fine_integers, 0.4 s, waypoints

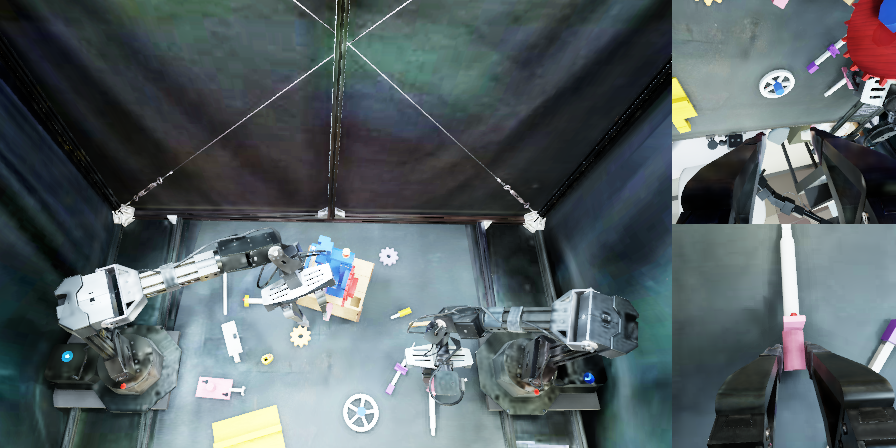R -33 -248 39, -50 -1 -87, 1 100 -1, 15. L 68 34 233, -35 -37 -86, 32 -91 26, 34. Camera -214 21 1231, 45 -3 -89, 0 -100 3
-3313,-24823,3945,-168,-26236,120,1513,6824,3444,23255,27190,3786,-5857,3357

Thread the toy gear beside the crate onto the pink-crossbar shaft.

773,-20983,10918,-6797,-26248,-2569,0,3531,11759,21994,28689,-4925,-3329,5940
